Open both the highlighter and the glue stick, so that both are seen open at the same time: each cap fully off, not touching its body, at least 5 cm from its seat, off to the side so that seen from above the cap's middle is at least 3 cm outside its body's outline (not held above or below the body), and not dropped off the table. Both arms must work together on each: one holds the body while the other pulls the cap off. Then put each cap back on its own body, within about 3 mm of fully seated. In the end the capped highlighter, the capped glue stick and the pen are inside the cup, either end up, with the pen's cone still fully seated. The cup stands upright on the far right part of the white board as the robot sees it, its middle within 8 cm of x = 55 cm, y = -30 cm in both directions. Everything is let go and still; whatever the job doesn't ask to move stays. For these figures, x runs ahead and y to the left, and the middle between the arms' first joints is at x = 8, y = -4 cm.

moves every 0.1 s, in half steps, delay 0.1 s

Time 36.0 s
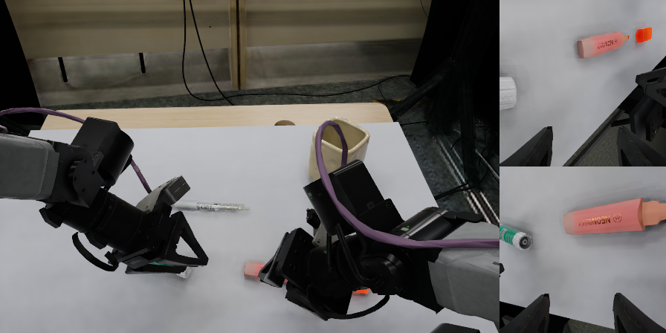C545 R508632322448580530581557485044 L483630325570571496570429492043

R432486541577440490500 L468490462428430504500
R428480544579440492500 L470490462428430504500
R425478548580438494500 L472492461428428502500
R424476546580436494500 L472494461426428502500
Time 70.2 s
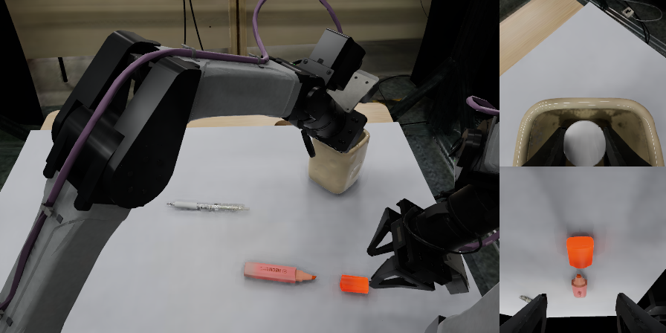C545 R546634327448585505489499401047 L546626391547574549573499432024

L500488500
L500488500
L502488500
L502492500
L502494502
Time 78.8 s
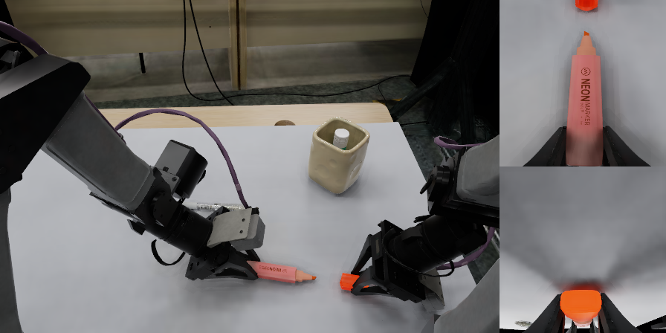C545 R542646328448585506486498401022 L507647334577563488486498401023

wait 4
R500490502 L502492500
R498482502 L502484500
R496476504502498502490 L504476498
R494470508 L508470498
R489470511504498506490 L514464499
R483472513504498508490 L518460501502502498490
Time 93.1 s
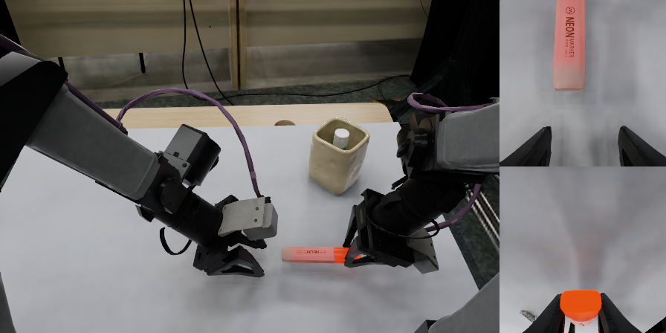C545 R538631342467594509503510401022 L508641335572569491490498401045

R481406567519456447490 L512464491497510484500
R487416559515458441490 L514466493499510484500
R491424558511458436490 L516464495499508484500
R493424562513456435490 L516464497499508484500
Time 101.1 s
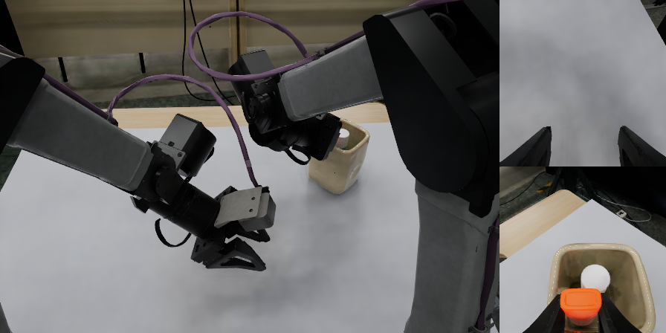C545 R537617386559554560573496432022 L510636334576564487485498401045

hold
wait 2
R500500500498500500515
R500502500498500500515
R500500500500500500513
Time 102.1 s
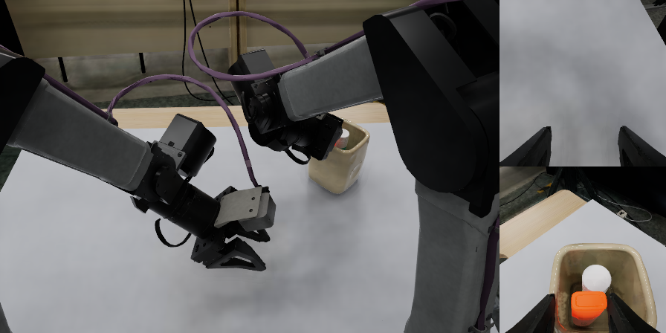C545 R537617386559554560573496432036 L510636334576564487485498401045

R491456488
R505426488 L495500520501498520500
R516396491 L488500537504496538500
R548376494508500502505 L481500557507494560496
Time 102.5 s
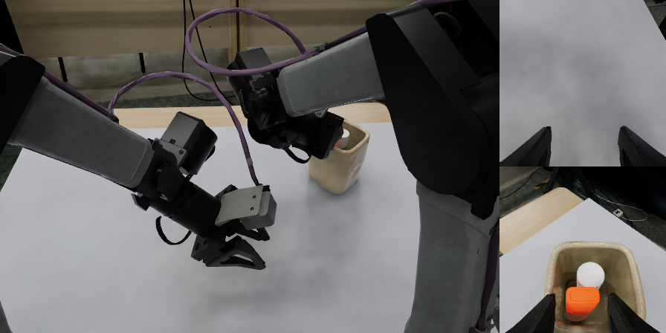C545 R538611385559555559573494432037 L510634340571570491488499401044

R574372500506500502505 L467510558504492576500
R594378501502500500505 L458522548500492588495
R592384503 L448528539497492592500
R576396502498492498500 L440528531495492592500
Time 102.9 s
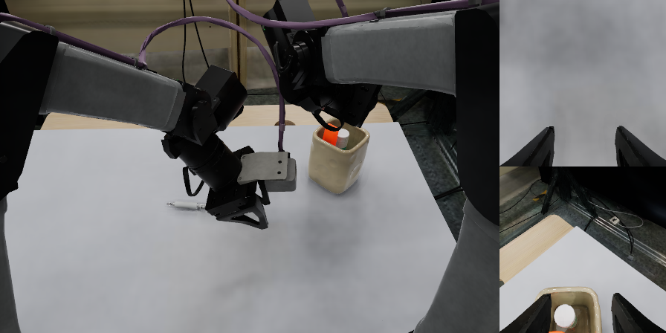C545 R553594385561554558571496430043 L509634354542591498491502400039

R564404501498490498500 L438522531497490590500
R536432502500490500500 L439518527498490586500
R514454501500492500500 L439512527498490584500
R500470500502492500500 L441508523498490578495
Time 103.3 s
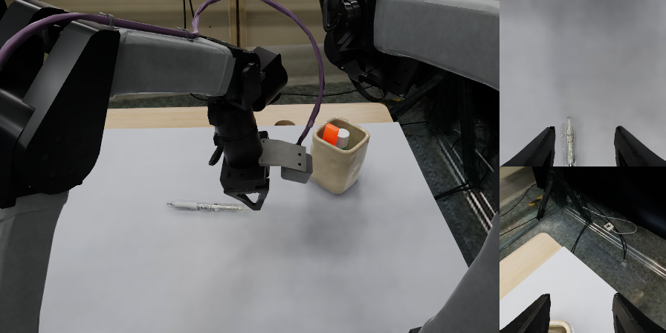C545 R561587385560555558572494431043 L505636364507600501494502400038

R496474500504494500500 L443504519498490572495
R496472502506496502500 L445500509497490562500
R498470500508498502500 L450498503495492554500
R498470500508498502500 L458496490494494540500
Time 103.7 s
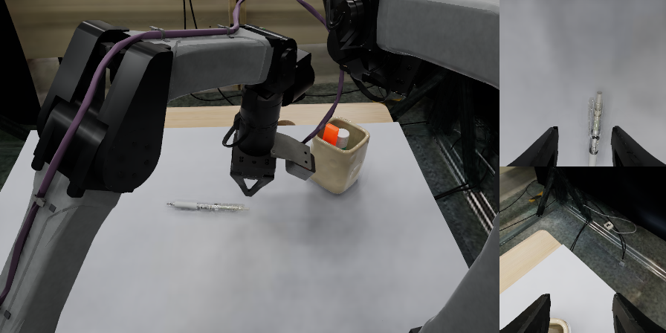C545 R560587385559556559573494432043 L500637370483598502497502400035

R500474500508500500500 L467496482495496528500
R500484502 L473498477495498520500
L483498479495500514500
L489498483497500512500
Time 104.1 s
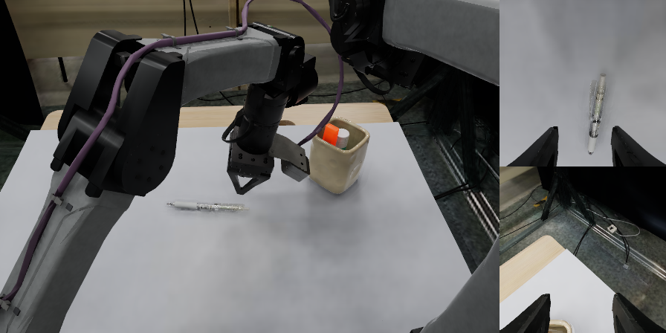C545 R560584385558554560573496432043 L497636369476597501498501400035

L491500484497500510500
L493500486498500508500
L494502492
L494502496
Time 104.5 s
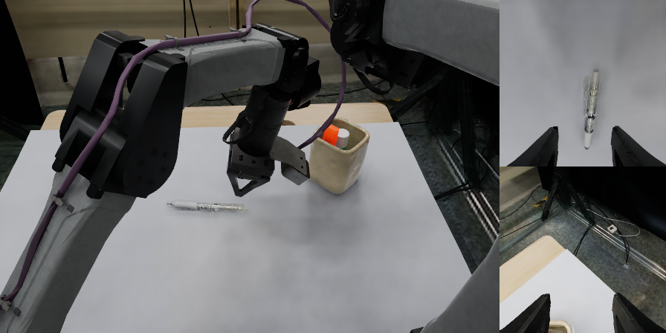C545 R560584385558554560573496432043 L497636367473596501498500400035

L496502498
L498502498
hold
hold
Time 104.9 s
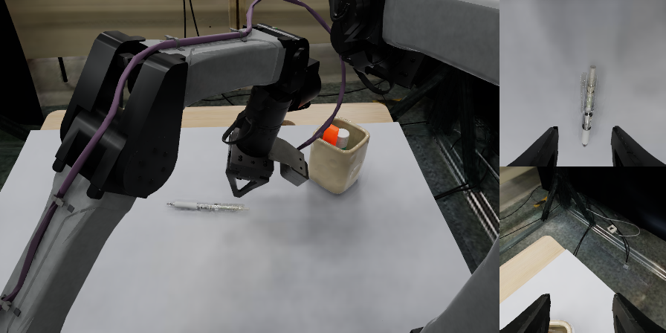C545 R560583385559554560573496432043 L497636367473596500498500400035

hold
hold
hold
hold
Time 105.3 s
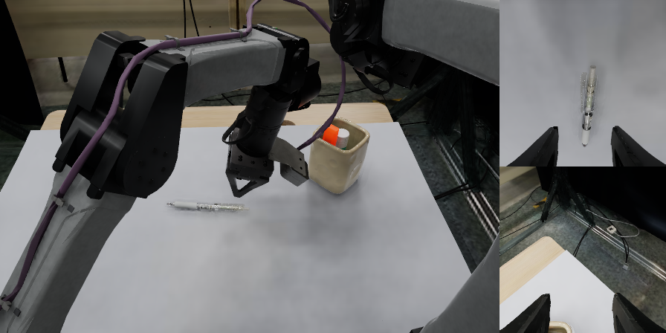C545 R560584385559554560573496432043 L496636367473596500498500400035

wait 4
L498522502
L496538502500496500500
L498540502
L502536508
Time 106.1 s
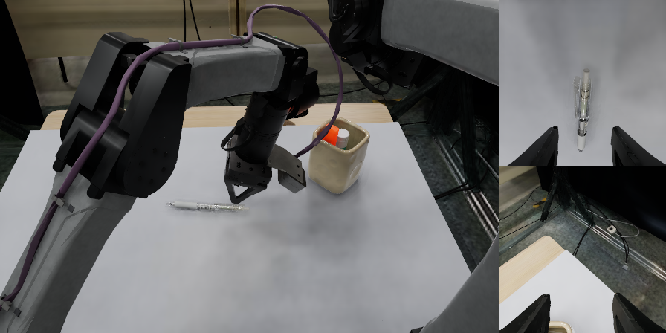C545 R560584385559554560573496432043 L495640365471596498499497400035

L503532510504498496500
L503528510504498496500
L503526510504498496500
L503520510504498496500
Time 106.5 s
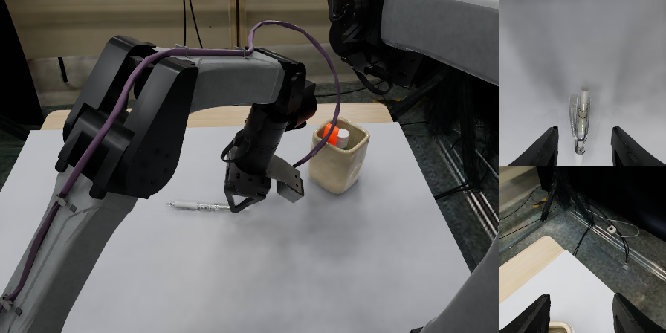C545 R560584385559554560573496432043 L495645365471596498499498400035

L503516510
L503516510
L502518508
L500518506
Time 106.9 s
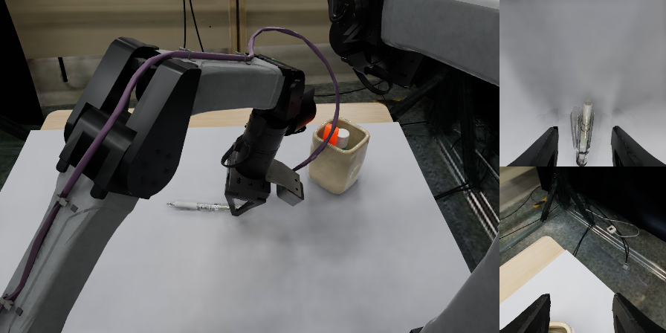C545 R560584385559554560573496432043 L495647366472596499499499400035

L500514506
L502508508
L502506508
L500504508
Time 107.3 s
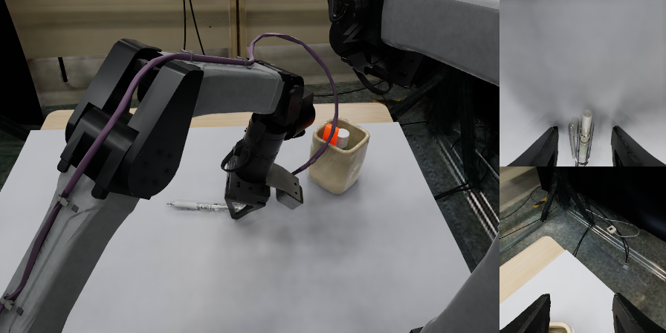C545 R560584385559554560573496432043 L495649366472596499499499400035

L500502508
L500502506
L500502506
L500502506
L500502504
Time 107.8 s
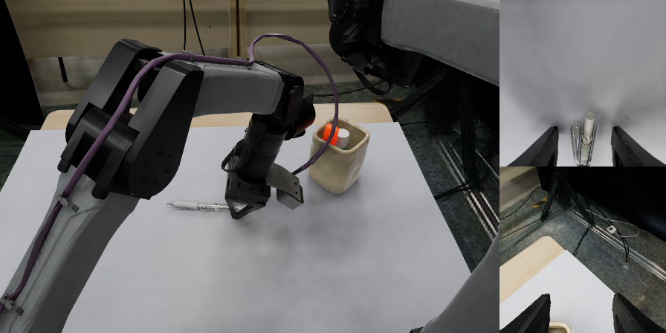C545 R560584385559554560573496432043 L495649366472596499499499400035

L498500504
L500500504
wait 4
L500500500500500500464
L500500500500500500465
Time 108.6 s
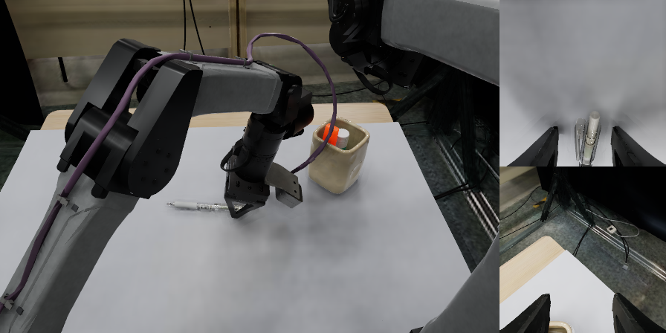C545 R560584385559554560573496432043 L495649367472596500500500400015

L500500498500500500485
L502500498500500500485
L500500498500500500485
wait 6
R532484500498500502500 L502480498
R564468501 L502460498
R596452503 L512424491511488485490
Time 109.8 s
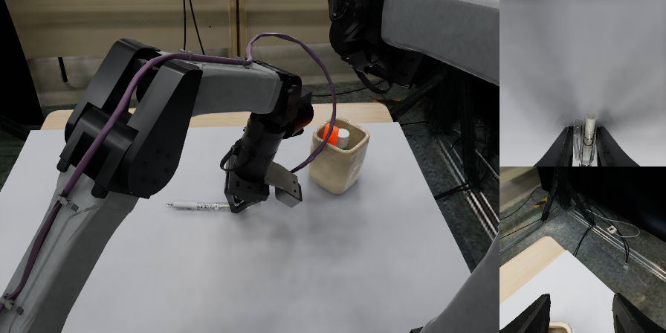C545 R565582386560554559572496431043 L495649366472596499501500400015

R614442500 L525390483521478471490
R602436497500492502500 L541356478534464454490
R586436498502488500500 L559334483547456442490
R546454498502488500500 L579334492549452432490
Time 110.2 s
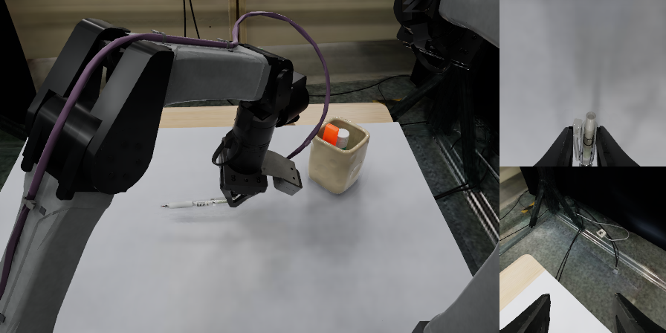C545 R582575386561555557570496429043 L496634363485599508516510402015

R514474499500488500500 L588346496548450430490
R496486500502490502500 L599356513540452428490
R492488498502490502500 L603360525536452428490
R494486498504494502500 L610360540530456425490
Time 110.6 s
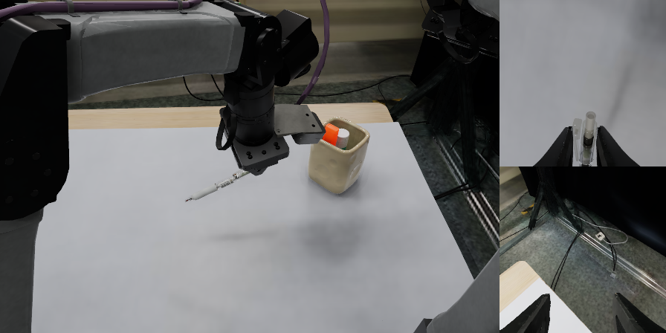C545 R585573387560555558572495431043 L509614362512595528545520413015

R496486496504494502500 L618352550530460423490
R498486496 L625340560530464421490
R500488496 L625334562528466421490
R502494498 L617348556526470427490
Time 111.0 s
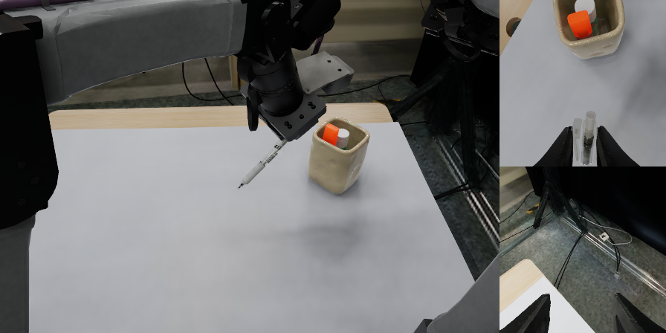C545 R584571386558555560574497433043 L526596370534583543566511426015

L610368552521474433490
L576414534514484455490
L549440523510490468490
L529452514509496480490
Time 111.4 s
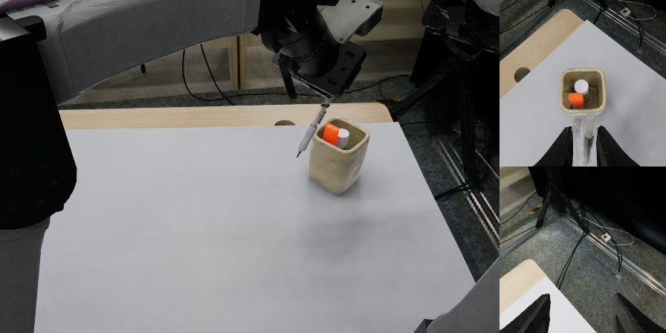C545 R584571386557555561574497433043 L535588375544575550574501433015

L523452511511500483490
L523452511513502485490
L521452511513502487490
L518456509511502489490
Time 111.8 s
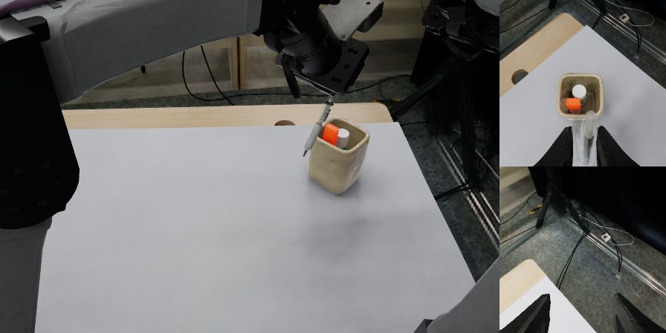C545 R584571386557555561574497433043 L536586376545573551575500434015

L514466505508502490490
L508484500504502496490
L502496496
hold
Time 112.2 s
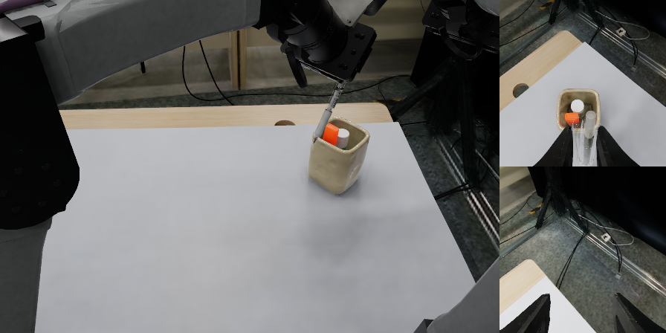C545 R584571386557555561574497433043 L538582377549569553574499433015

hold
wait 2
L509500510508500492490
L523500521517500485490
L536502534527500475490
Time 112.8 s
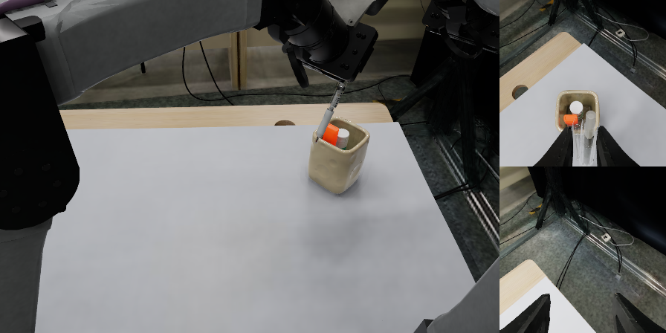C545 R584571386557555561574497433043 L540584378551566555574499433015

L540496538534500470490
L532478532531500472490
L532460534534500470490
L530454532533500472490
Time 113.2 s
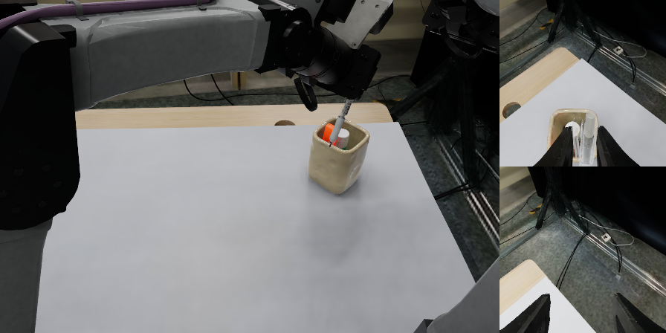C545 R584571386557555561574497433043 L544587382557556560574498432015

L527466529531500474490
L523478523525500479490
L519486521521500483490
L517494519519500487490
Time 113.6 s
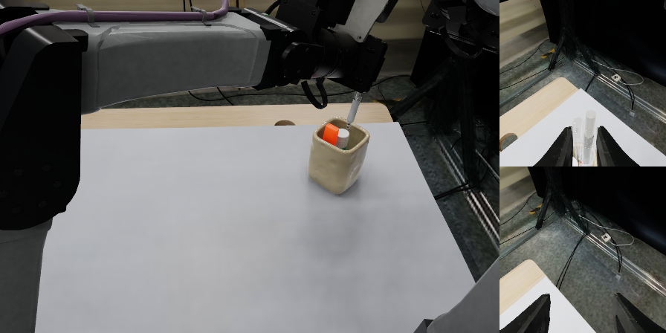C545 R584571386558555561574497433043 L549580386564539567573497432015

L517508519517500489490
L517520519512500493490
L515526517510498495490
L509524512508498496490
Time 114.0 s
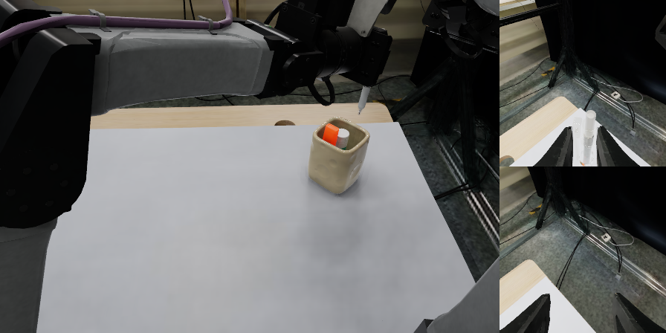C545 R584571386558555561574497433043 L551579388565532569573497432015

L504522506
L502522504
L500524504
L500526504
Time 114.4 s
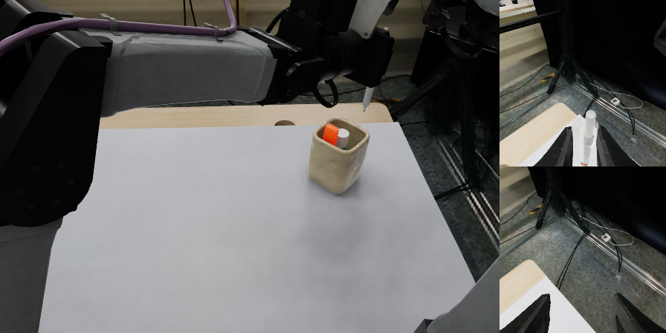C545 R584571386558555561574497433043 L552578388566528569573497431015

L498528504
L498526504
L498518502
L498508502
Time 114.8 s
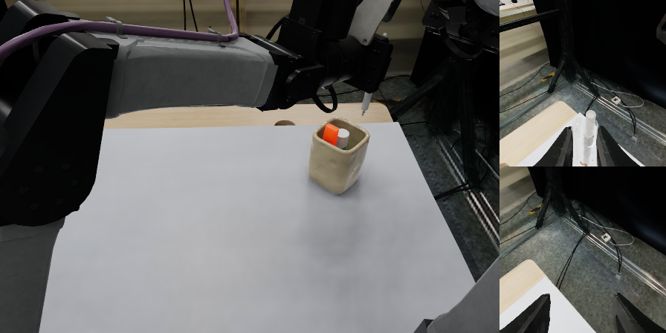C545 R584571387557555561574497433043 L552582389566530569573498431015

hold
hold
hold
hold
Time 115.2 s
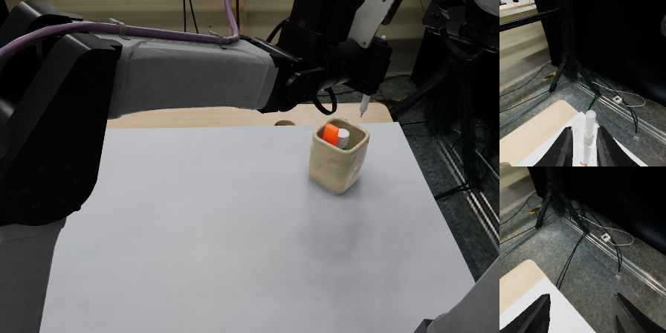C545 R584571386558555561574497433043 L552582389565529570573499432015

L500516500
L500532500
L500560500
L502578500
L502584502
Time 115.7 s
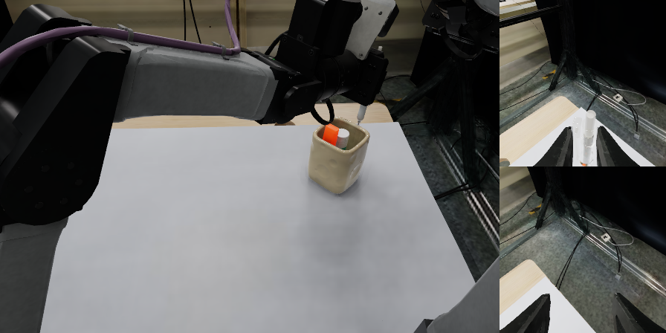C545 R584571386558555561574497433043 L551590388565531569573499432015

L504572502
L504550504504500496490
L506524504506500494490
L506514504506500492490
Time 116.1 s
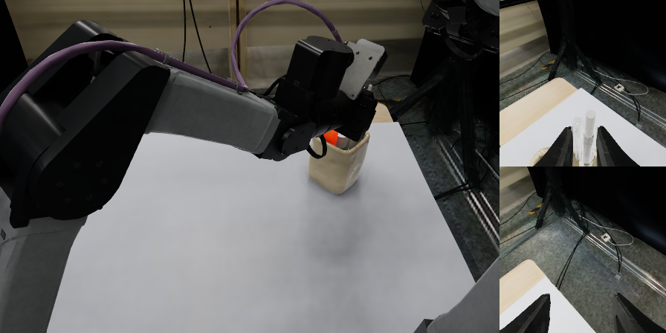C545 R584571386558555561574497433043 L551604388565532569573499432015

L504514502504502494490
L502518502
L502520500
L502518502
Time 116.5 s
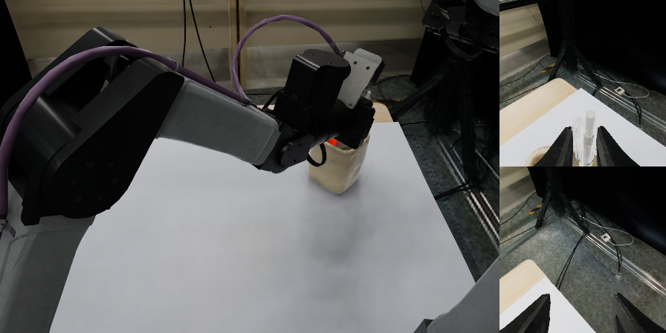C545 R584571386558555561574497433043 L551606388565530570573499432015

L502518502
L502518502
L500520500
L500514500
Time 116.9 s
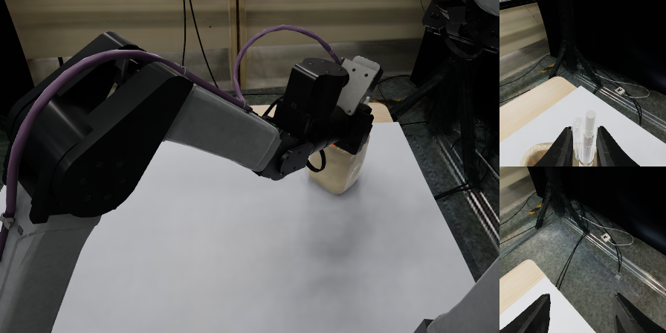C545 R584571386558555561574497433043 L551609388565530570573499432015

L500510500
hold
hold
hold
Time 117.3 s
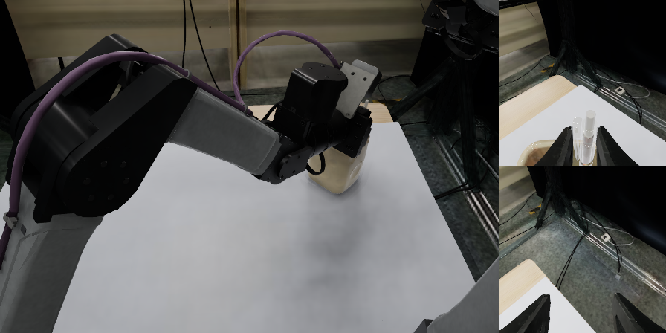C545 R584571386558555561574497433043 L551610388565529570573499432015

L500506500
L500506500
L500504500
hold
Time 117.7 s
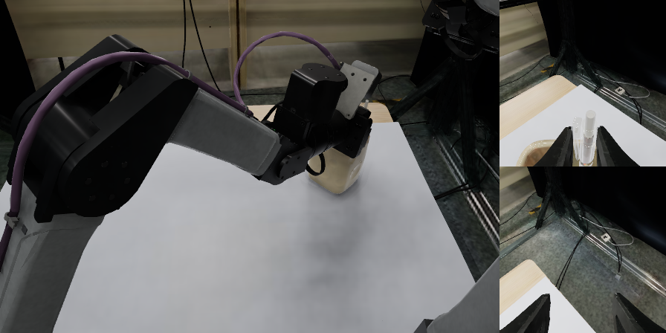C545 R584571386558555561574497433043 L551610388565530570573499432015

hold
L500500500500500500515
L500500500500500500515
L500500500500500500513
hold
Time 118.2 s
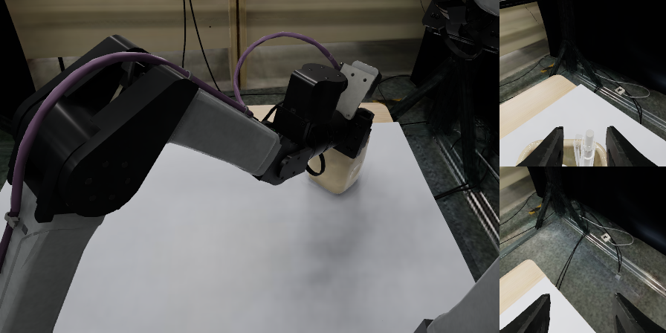C545 R584571386558555561574497433043 L551610388565530570573499432028

hold
hold
L487480487
L475460475
L462436460487500511500
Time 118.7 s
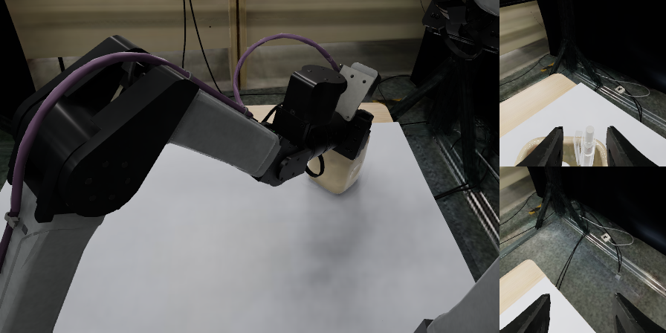C545 R584571386558555561574497433043 L549613386564534569573499432028

L458396456479500519500
L462386458469500528500
L466406460458500538500
L466450460452500544500
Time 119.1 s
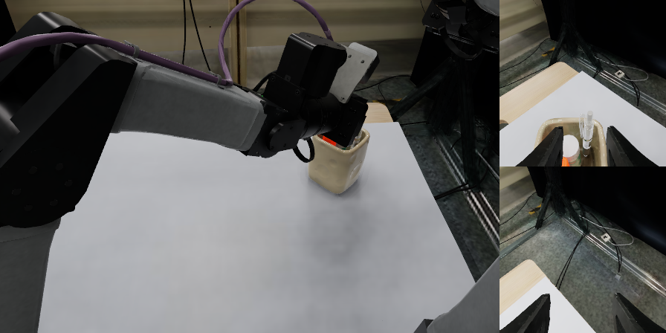C545 R584571386558555561574497433043 L546597383561544565573500432028

L458492452445500549500
L453514448448498547500
L454520452450498546500
L458530456456498540500
